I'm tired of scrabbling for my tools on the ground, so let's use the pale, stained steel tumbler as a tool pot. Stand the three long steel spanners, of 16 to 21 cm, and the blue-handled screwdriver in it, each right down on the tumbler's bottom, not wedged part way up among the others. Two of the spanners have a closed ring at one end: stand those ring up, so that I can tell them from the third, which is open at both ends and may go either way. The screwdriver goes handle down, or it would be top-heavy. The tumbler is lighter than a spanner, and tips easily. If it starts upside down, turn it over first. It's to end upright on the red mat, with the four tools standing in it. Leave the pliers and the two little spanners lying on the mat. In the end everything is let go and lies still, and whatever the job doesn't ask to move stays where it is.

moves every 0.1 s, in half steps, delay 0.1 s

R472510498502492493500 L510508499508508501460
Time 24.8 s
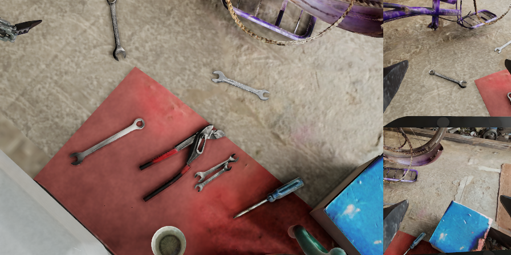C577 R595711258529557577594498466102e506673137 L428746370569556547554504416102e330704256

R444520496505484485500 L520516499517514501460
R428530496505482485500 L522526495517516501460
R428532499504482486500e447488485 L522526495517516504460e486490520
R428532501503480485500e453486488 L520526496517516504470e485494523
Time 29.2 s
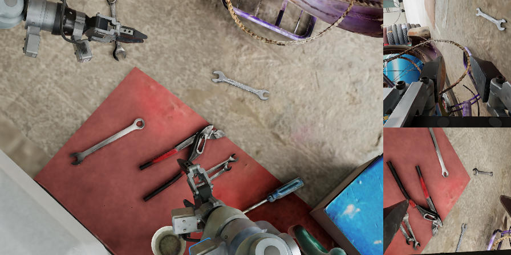C577 R496786288452570554482433572102e525706162 L480789364592537486466592519032e346719326

R485526497496468480500 L536530499528524502500
R488524495496468480500e535504538 L537528497528524502500e543498550
R491520492497468479500e543492535 L535530501529524504500e544492554
R491522484496468477500 L534530500529526504500
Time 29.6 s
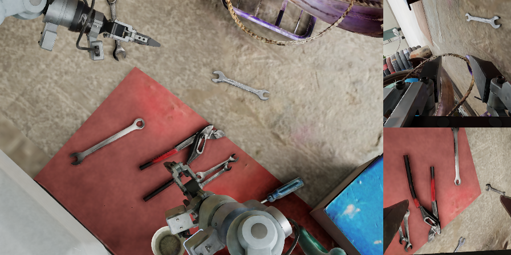C577 R493791286452577542460439568102e528709168 L487794363589542479469586541032e354719335

R489516481496468477500 L534530500527526503500
R486512480497468479500e529492528 L538528499528526502500
R489508478497468479500e536484527 L538528502529524504500
R495510470495468478500 L537528500529524504500e548496535
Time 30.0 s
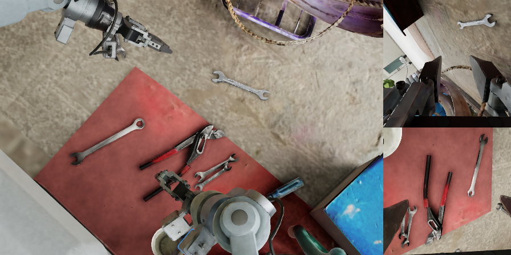C577 R491796281458586529435450557102e533709173 L493801363582550472477573564032e363720342

R494508468495468478500 L537526500528524502500e550494534
R492506470496470477500 L536530499529526504500
R491502465496470477500e535476525 L537530497529526504500
R493500461495468478500e542468530 L538528499528524502500
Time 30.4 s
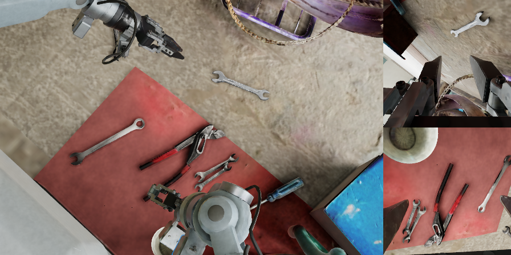C577 R491798273470594515415466540102e538707178 L501808362575559469491554584032e375720348

R500500457493468477500 L537528500528524502500
R498500454495468475500 L536528499528526505500
R496498456495470478500 L534526500527524503500
R495496460493476482500e526480528 L530520501523520502500
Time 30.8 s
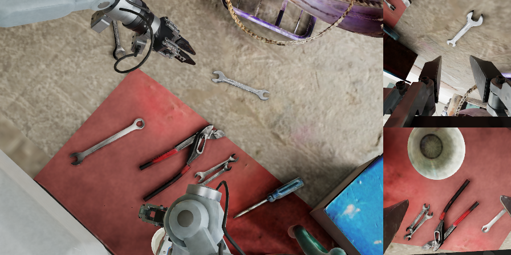C577 R491799264484599506404484522102e544703183 L509814362568567470507535593032e384720351

R501496470495480485500 L520520499518516503500
R498496476498484489500 L517514501514512501500
R499496480498488491500 L516510500511508501500
R494496484498490494500e517486523 L511510501510506502500
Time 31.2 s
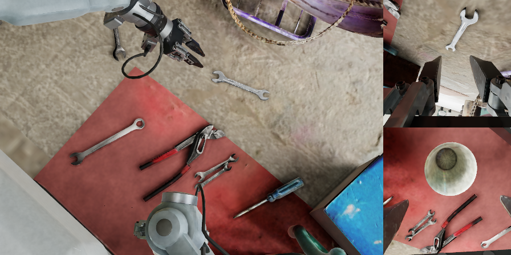C577 R492798258493600501401493511102e547701187 L512817362564571471515525596032e391719353

R498498489499492493500e521484527 L510508499507508502500
R499498490499492493500 L508508501506508500500
R500498487498492494500 L510508502507506499500
R498496489499492496500 L508508501508506501500
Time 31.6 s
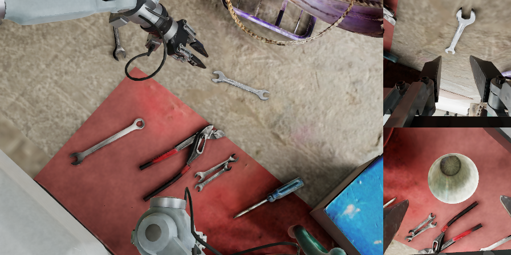C577 R492798255498600500400498506102e550699190 L514819362562573472520520596032e393719353

R499498493500494497500e519482526 L507504499506504500500
Re519482526 L504500502
hold
hold
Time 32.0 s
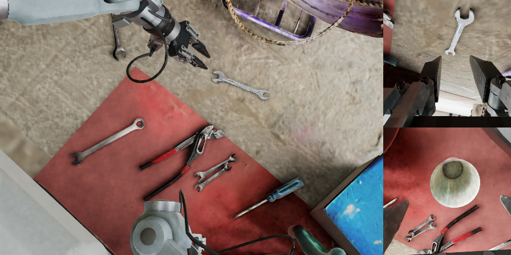C577 R492798254500600500400500503102e552697192 L515819362562574472521518596032e395719353

R497498503
hold
hold
hold
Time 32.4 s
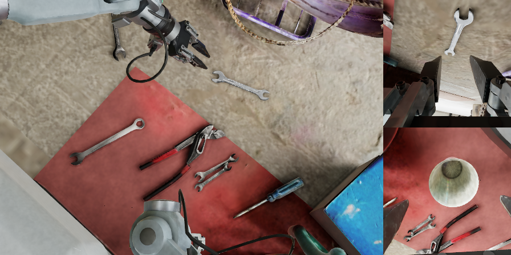C577 R491798254499600500400499503102e551697193 L515819362562574472521518596032e395719353

hold
R497528500
R496550498
R497556490
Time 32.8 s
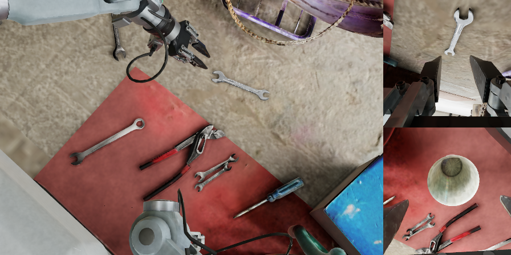C577 R491802255499600501400499503102e552698194 L515819362562574472521518596032e395719353

R499532493e512496529
R500528494e516490537
R507528499
R507530496
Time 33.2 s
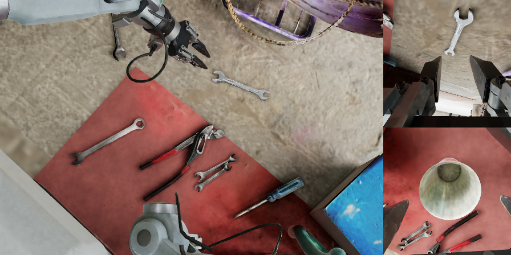C577 R490808254499600500400499503102e552699198 L515819362562574472521518596032e395719353

R504524499
R502520496e510494531
R502518496e514490535
R507518499
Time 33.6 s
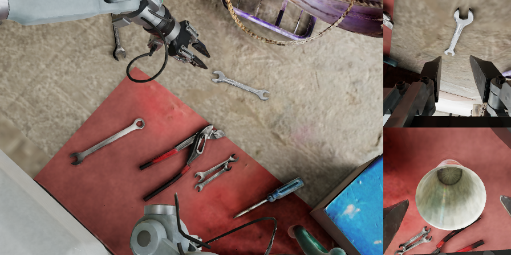C577 R490813254499600500400499503102e553699202 L515819362562574472521518596032e395719353

R504518499
R504516499
R502510496e504496517
R502506496e506494516
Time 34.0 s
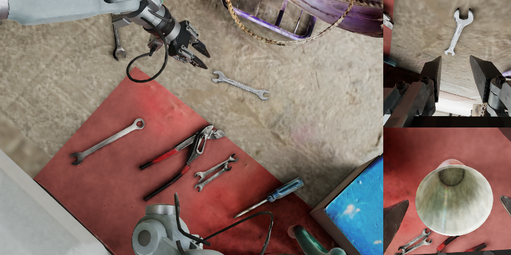C577 R490815254499600500400499504102e554699205 L515819362562574472521518596032e395719353

R504502502
R503502500
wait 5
R500500500498500501494
R500500500498500501494
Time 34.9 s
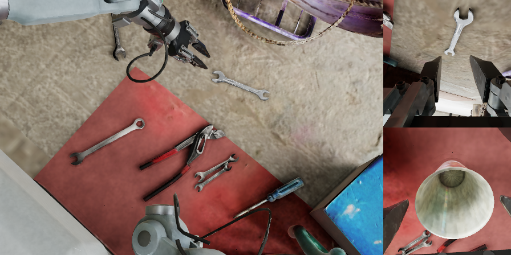C577 R490816254499600499400499503101e554698206 L515819362562574472521518596032e395719353

R501500502500500500488
R501500502500500500488
R500500500500500500488
R500500500500500500488
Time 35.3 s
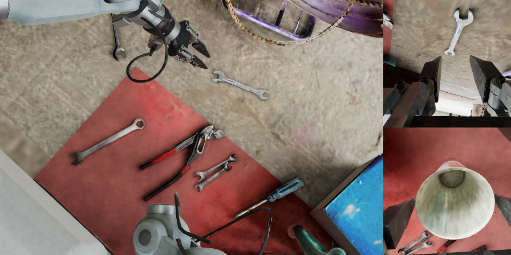C577 R491816254499600499400499503086e554698206 L515819362562574472521518596032e395719353

R500500500500500500488
R500500500500500500488
R500500500500500500488
R500500500500500500488
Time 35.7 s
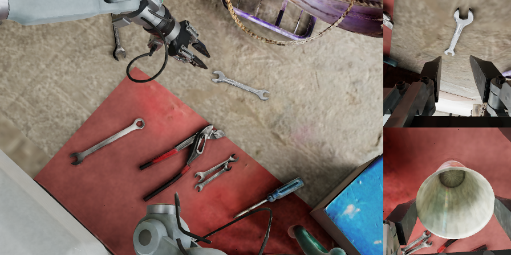C577 R491816254499600499400499503076e554698206 L515819362562574472521518596032e395719353

R500500500500500500494
R500500500500500500494
R500500500500500500494
R500500500500500500504
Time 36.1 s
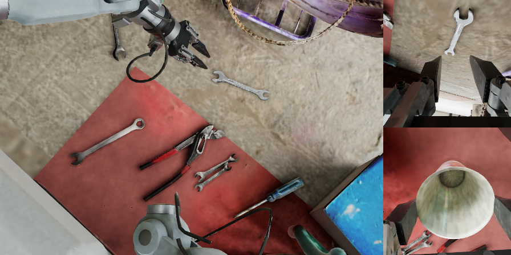C577 R491815254499600499400499503076e555698206 L515819362562574472521518596032e395719353

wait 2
R493460514500506500500
R488420526500514500500
R476432555503524503500
R471464567503530503500
R477484554503522500500
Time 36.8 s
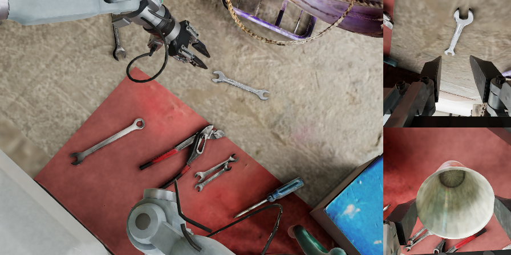C577 R487804262498600499402498520076e554699210 L515819362562574472521518596032e395719353

R478492548500522500500
R470492554497528500500
R474492556500522500500
R473494552502520499500e490512559
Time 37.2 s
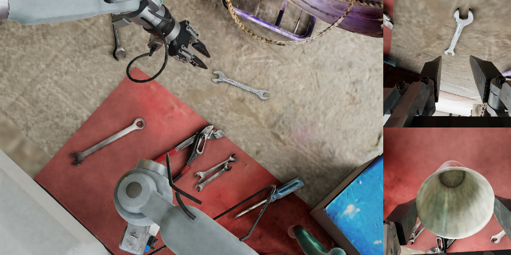C577 R482802272498600498407499536076e552705221 L515819362562574472521518596032e395719353

R470496554502526499500e486512573
R468492564502524499500
R467498560500526497500
R457502560502528499500
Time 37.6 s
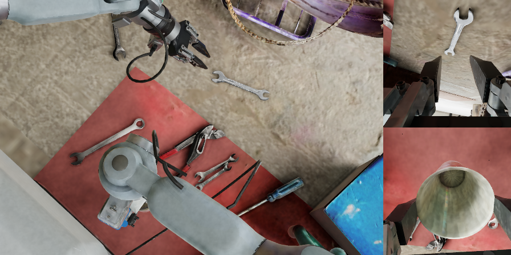C577 R475801284499600499415500553076e548708234 L515819362562574472521518596032e395719353

R458504544500524500500e476506570
R457506542500528500500e476498573
R459508551502532496500
R474506531500520497500
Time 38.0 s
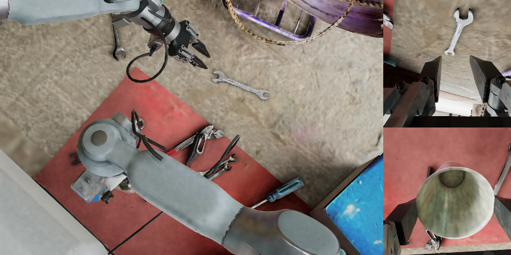C577 R466802294500600500429500570076e542711246 L515819362562574472521518596032e395719353

R470512526498522501500e478500542
R468518533498532501500e475500548
R478512532502520499500
R490524513502510499500
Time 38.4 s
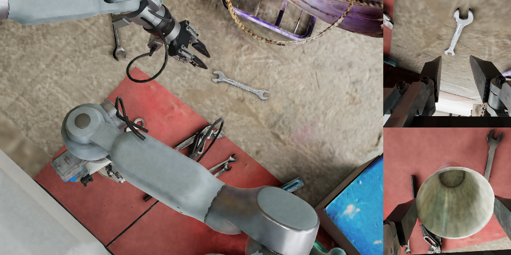C577 R460804300499600500441500581076e536713254 L515819362562574472521518596032e395719353

R491532505500508500500
R491534502497506500500e489502515
R493528504500506500500e492496518
R500520506
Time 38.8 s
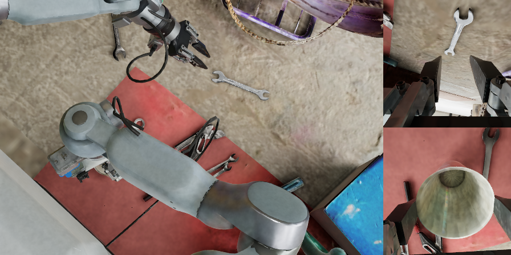C577 R458810301499600500445499584076e534715256 L515819362562574472521518596032e395719353

R501516502499502498500
R496512501
R496512498
R497514497
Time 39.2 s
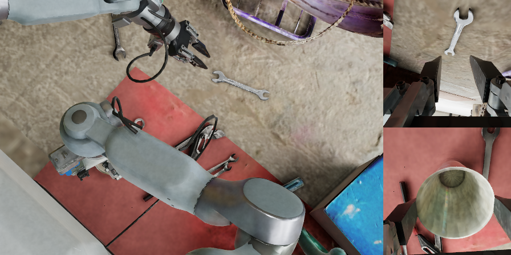C577 R458813302500600500446500584076e533715257 L515819362562574472521518596032e395719353

R499516498
R499512498
R499506498
R497502497
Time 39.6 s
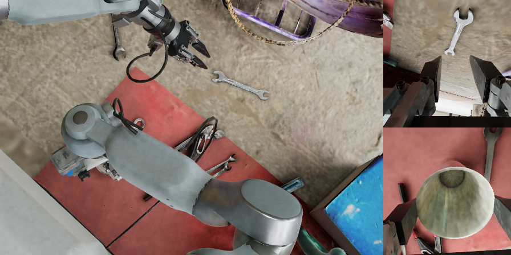C577 R458815302500600500446500584076e532716256 L515819362562574472521518596032e396719353

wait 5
L519524494510510502500
L538546489521518503500
L538540486517516501500
L530542492517516504500
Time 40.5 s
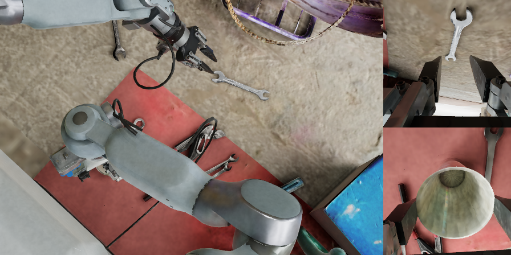C577 R458815302500600500446500584076e532716256 L520824360559577474529510595032e402720352

L527548501520516504500e568486502
L533540493517514501500e568484502
L510528502511510504500
L500526503
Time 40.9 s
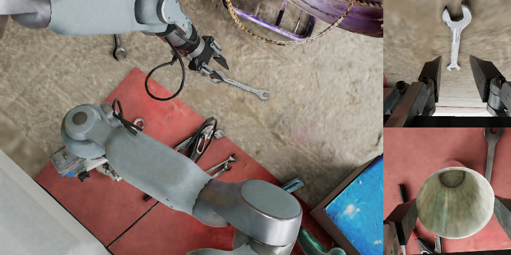C577 R458815302500600500446500584076e532716256 L526833358555580477540499592032e415719351

L501528504
L502530499
L496528498e525498495
L494524500e520494499
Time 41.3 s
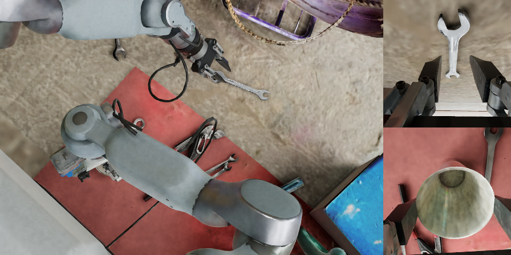C577 R458815302500600500446500584076e532716256 L527838357555580477539499592032e420720349

L497516505
L501510504
L503512500
L502514499
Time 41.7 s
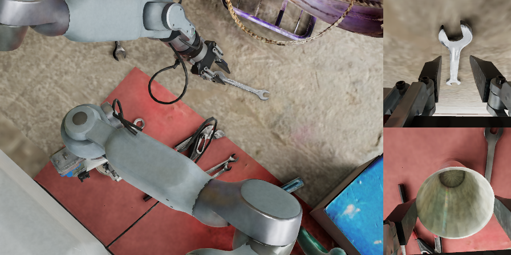C577 R458815302500600500446500584076e532716256 L528840358555581478540498592032e424720348

L497516497
L496512498
L496506498
L497502497
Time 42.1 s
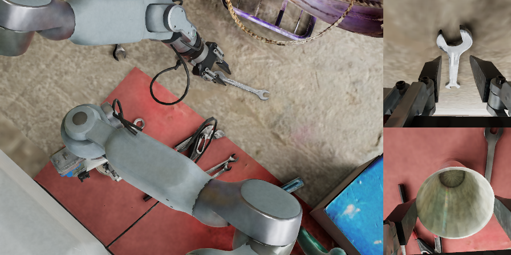C577 R458815302500600500446500584076e532716256 L528842358555581478540498592032e426720346

L497502497
L497502497
L497502497
L497502497
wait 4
L497502500500500500469
L497504500500500500469
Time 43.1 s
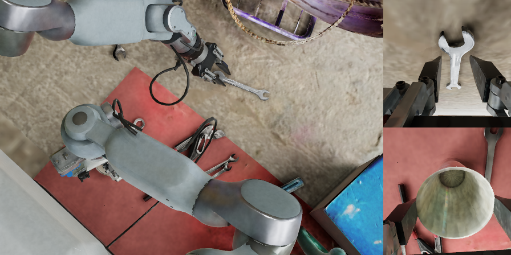C577 R458815302500600500446500584076e532716256 L528842358554581477540499592020e426720346

L500504500500500500481
L497504500501498502489
L497502500501498502489
L497502500500500500489
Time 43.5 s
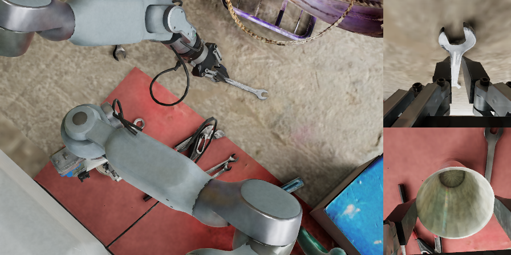C577 R458815302500600500446500584076e532716256 L528842358555581478539499592013e425720346

hold
hold
hold
hold
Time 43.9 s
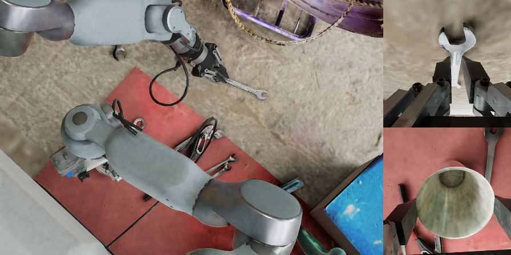C577 R458815302500600500446500584076e532716256 L528842358555581477540499592013e424720346

R500500500500502500526 L492474494497494503490
R500500500500502500526 L484446485494490505490
R500500500500500500519 L492430478493492501490
R501500502500500500506 L496436456489484502490
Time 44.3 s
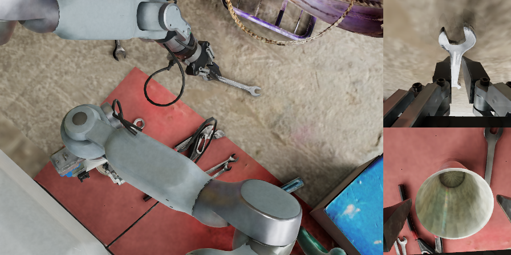C577 R458815301500600500447500585100e532716256 L522837357552583479533503594013e415719351

R501498502 L482448445484476506490
L486468456489486502490
R504470499 L490474464490490501490
R509440498496500498500 L484470469487482503490
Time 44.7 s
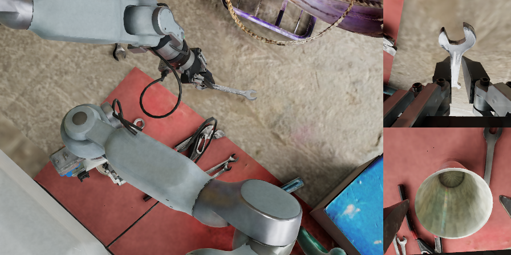C577 R458814301500600500447500585101e532716257 L518831350551584480520511597013e405718354

R511430504 L477472467487480506490
R534450500496500495500 L479470463488482505490
R559468489491500492500e531448515 L482466463487484503490
R573474487488500489500e536438517 L477466464485482505490e463492506
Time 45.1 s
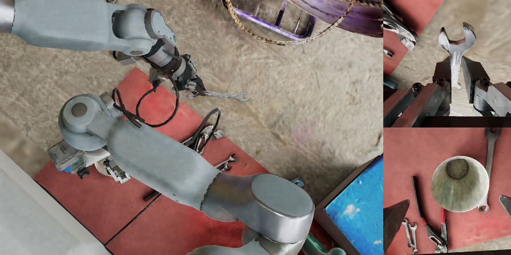C577 R463803299502600493447507584101e537709259 L511827343548585479504522598013e396719354

R553482497495498491500 L490474479491488502490e482486510
R552492493495498494500 L489476478494492502490
R564496485492500494500e528454502 L482470476491486505490
R579496485492502491500e531442505 L475466471487482506490
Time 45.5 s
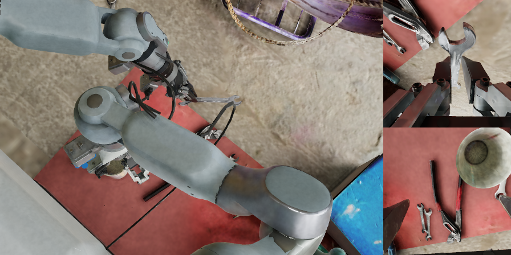C577 R473800297506599489446512583101e541702260 L506824339546586479493527596013e391717354

R560498496495500491500 L489472478491488502490e482482513
R557502493496500493500 L487470479491488502490e486474520
R566502488496500493500e525456495 L476464478490486506490
R579504485496500493500e529446494 L472462474488484508490
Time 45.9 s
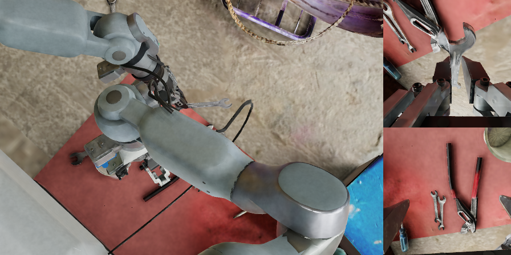C577 R486800295511598485447519583101e547693259 L499819334543587477479534591013e385715355

R553500494 L490472479491490502490
R552504490499500496500 L489470481491490502490e491472521
R562510489502500496500 L475462480488484508490e487460527
R579512485502502493500e524458479 L469458479491486511490
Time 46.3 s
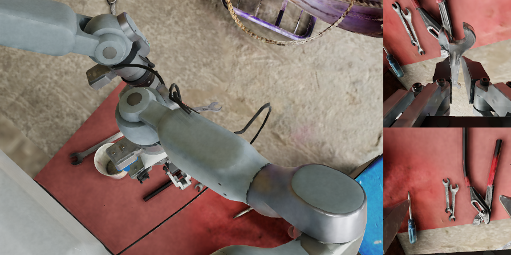C577 R498801293515598485447520582101e551686257 L493814329541588474467540585013e380712356

R546506489e513460502 L489470484495492504490
R550508491502500496500 L490466482493492504490
R561518488506500498500 L475460480487486509490e488462523
R574522479506500495500 L472454479488484510490e488452529
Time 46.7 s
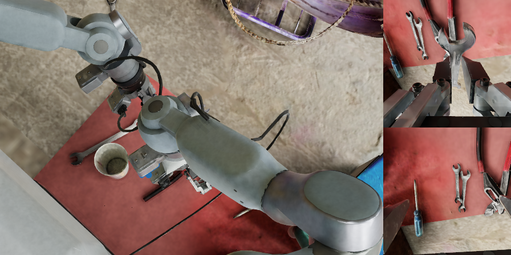C577 R507804291516598487447520583101e554682254 L488809325537588472459543580013e377709358

R544512486 L486468493497492505490
R539516485506502498500 L488466486494494505490
R554526483513502497500 L476460484488488510490
R565534468513504494500 L474452485488486513490e493462519
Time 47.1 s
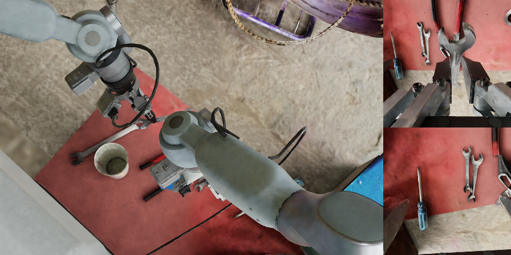C577 R520808289519598494448515584101e557680245 L481802321531589467447545572013e375702362

R533520477506502498500 L491466492492492507490e504466520
R526526469509502498500 L492468494495494507490
R536536469519502494500 L480464488490490513490
R544548444516506491500 L480456486489490515490
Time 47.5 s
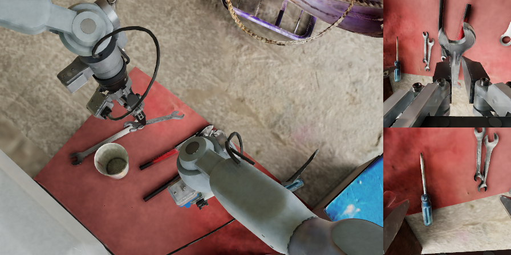C577 R529814285523597505450508586101e560681236 L475796318525589463438544565013e374697364

R521528463507504496500 L493470495494494508490
R509528458508504493500e498528454 L496470495494494508490e509476513
R511534454518506487500e493544440 L485464489489490515490e511472516
R500544429515508490500 L485462492490490516490
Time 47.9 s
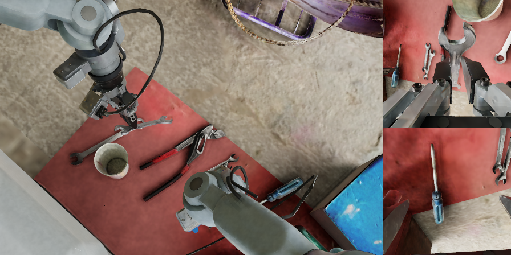C577 R534820278531594515453502588101e560685226 L471790315518589457430542557013e375694366

R494526456506504495500 L481462487487488522490
R496510480e492520470 L479458481482488526490
Re495516467 L484460482484488527490
R500502494 L485464486485488529490
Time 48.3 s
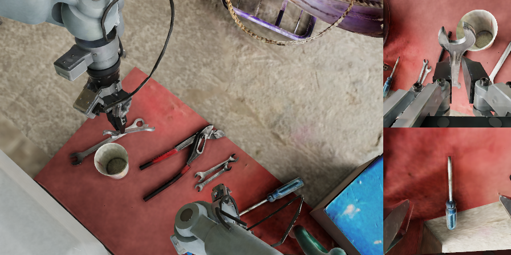C577 R533824272533593517454500589101e559690220 L465782310505585447418534546013e378691368

L487468482482488528490
L489472484482488528490
Re494514471 L489474484483488530490
Re491516465 L491478484485488529490
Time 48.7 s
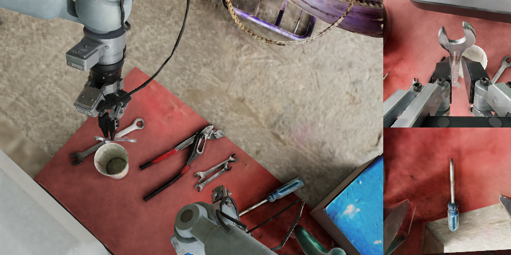C577 R533823273533593517454500589101e558692217 L461775304491576435409520536013e384690370

R498502494 L498488491493492516490
L499490493493494514490e525480510
L497484487489492518490e530474514
Re492514472 L498490491492492518490
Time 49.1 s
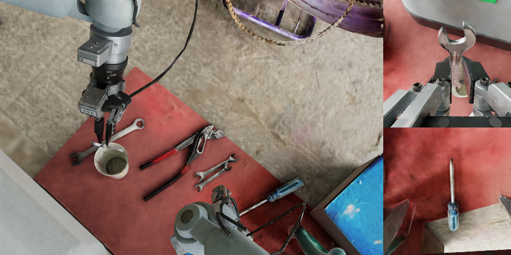C577 R533824272533593517454500589101e558693214 L459772300485568428405510529013e388689371

Re491516468 L499496498495494512490
L502500496495496510490
L500502494495496510490e525482508
L498504491495496512490e529478509
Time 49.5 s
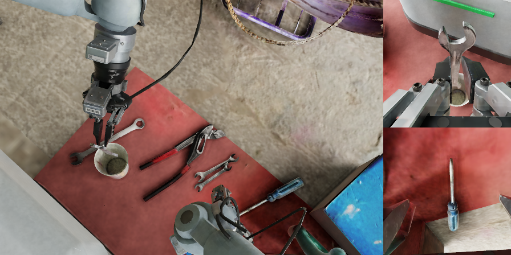C577 R533824272533593517454500589101e557695211 L458772298482563424404503526013e392688371

Re493512477 L497506497495496512490
Re491512474 L500506494496494511490
L500504497498496507490
Le511488504
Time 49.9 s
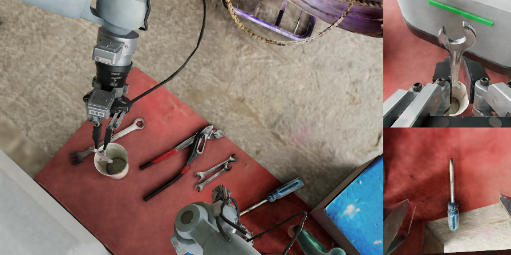C577 R533824272533593517454500589101e556696209 L457773297479559422403497524013e395686372

L504498502e510486505
L505498503
L507496502
L507496502
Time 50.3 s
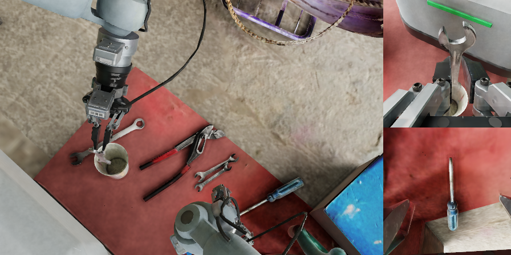C577 R533824272533593517454500589101e556696209 L457773297479559422403496524013e396685372

L506498500
L503498500
hold
hold
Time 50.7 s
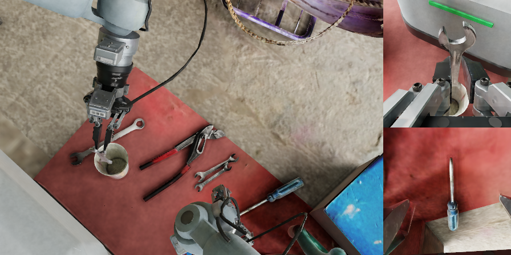C577 R533824272533593517454500589101e556696208 L458773297479559422403497524013e397685373

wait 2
L500508494499500498507
L500514487
L495540491
L495562497e526518494
